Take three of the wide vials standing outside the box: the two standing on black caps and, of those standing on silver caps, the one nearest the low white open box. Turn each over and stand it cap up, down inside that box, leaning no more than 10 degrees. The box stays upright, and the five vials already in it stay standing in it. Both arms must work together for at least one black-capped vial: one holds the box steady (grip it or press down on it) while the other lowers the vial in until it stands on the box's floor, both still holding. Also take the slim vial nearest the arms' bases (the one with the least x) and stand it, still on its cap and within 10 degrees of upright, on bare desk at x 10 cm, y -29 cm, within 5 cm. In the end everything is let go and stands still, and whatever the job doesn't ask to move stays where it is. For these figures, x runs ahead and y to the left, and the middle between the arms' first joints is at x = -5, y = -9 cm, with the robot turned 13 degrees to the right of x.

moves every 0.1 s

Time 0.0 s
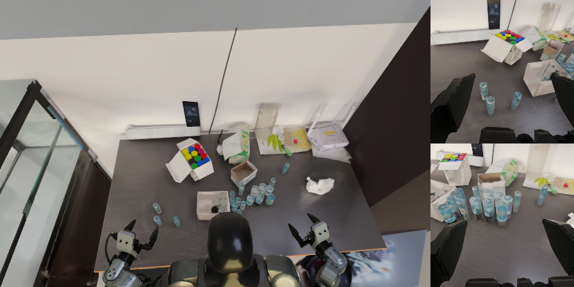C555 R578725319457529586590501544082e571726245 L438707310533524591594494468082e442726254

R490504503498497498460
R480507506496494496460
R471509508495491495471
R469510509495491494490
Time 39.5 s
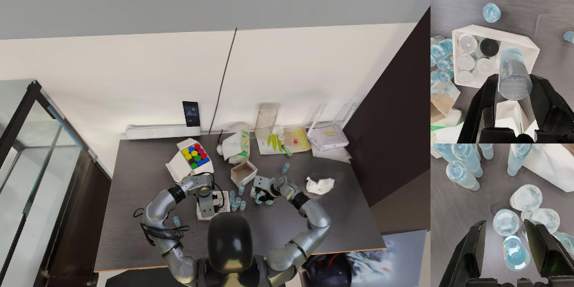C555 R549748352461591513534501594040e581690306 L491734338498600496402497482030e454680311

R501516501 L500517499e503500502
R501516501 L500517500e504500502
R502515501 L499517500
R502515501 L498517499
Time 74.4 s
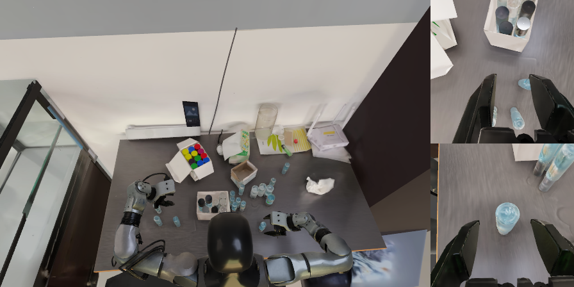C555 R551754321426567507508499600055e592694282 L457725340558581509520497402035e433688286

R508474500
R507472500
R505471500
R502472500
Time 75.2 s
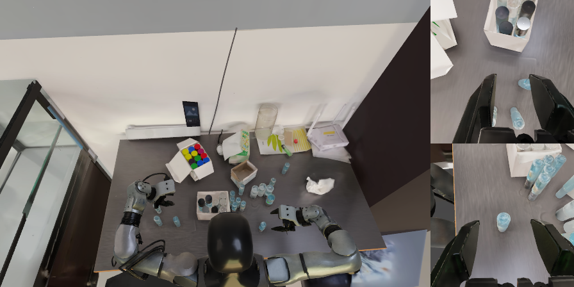C555 R555736321426567507508499600055e590678280 L457725340558581509520497402035e433688286

R498492501
R499497501
R500498501
hold
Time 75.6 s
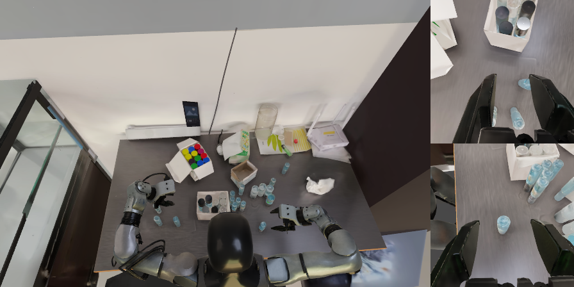C555 R554735321425566507508499600055e589677280 L457725340558581509520497402035e433688286

hold
hold
hold
hold
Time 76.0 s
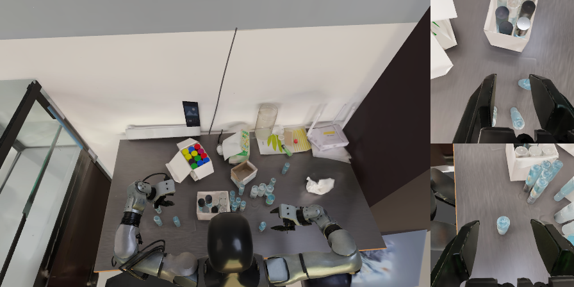C555 R554735321425565507509499600055e589677280 L457725340558581509520497402035e433688286

hold
hold
hold
hold
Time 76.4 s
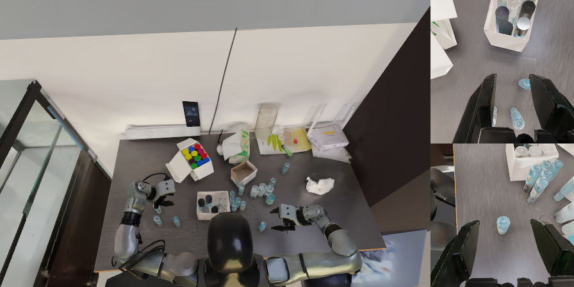C555 R554735321425566507509499600055e589677280 L457725340558581509520497402035e433688286

hold
hold
hold
hold
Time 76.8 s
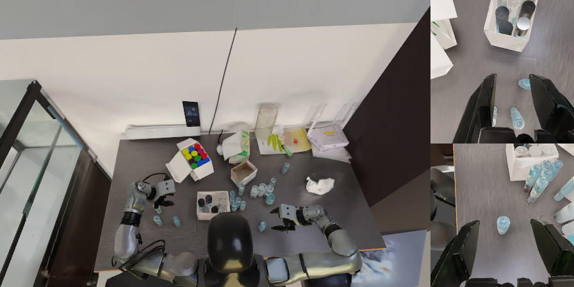C555 R554735321425566507509499600055e589677280 L457725340558581509520497402035e433688286

hold
hold
hold
hold
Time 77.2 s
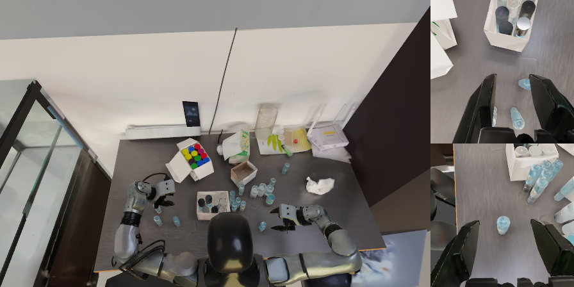C555 R554735321425566507509499600055e589677280 L457725340558581509520497402035e433688286

done
